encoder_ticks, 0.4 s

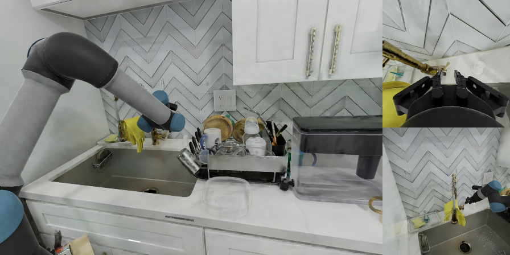R joints -162 -52 94 -165 -64 -6, 649 466 120, 34 57 -75, 59 -75 -31, 35. Camera 176 -480 464, 54 78 -32, 81 -59 -9
205,1460,3112,167,1319,1980,35

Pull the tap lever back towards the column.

215,1490,3073,174,1312,1991,35
